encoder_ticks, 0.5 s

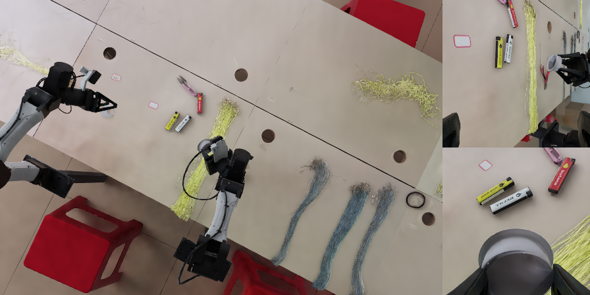R joints 8 99 58 -14 -43 -28, 376 -170 104, 31 73 -61, 81 -54 -23, 47. L joints -2 87 65 -36 50 -26, 351 199 196, 32 -77 -55, -1 -58 81, 89. Camera 290 -242 1523, 8 2 -100, 46 -89 2
2139,3178,2703,1888,1559,1732,47,2027,3043,2791,1643,2614,1747,89

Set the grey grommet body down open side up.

2224,3262,2686,2255,1469,1858,3,1973,3127,2683,2047,2731,1496,84
